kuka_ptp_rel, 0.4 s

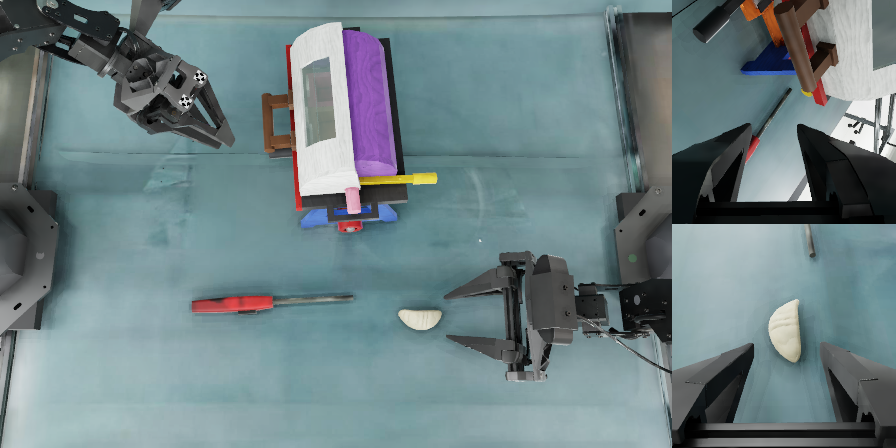R joints 30 11 71 32 -55 -4, -75 -152 39, 1 88 -47, 100 -2 -2, 44. L joints 45 -9 45 -67 53 20, 120 141 153, -31 -72 -62, -23 -57 78, 31. Camera -155 2 783, 26 0 -97, 1 -100 0

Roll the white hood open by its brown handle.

R: GRIP(44.9)
L: PTP_REL {A1 2.15, A2 2.49, A3 -1.56, A4 -4.43, A5 1.34, A6 -1.71}
L: GRIP(30.2)
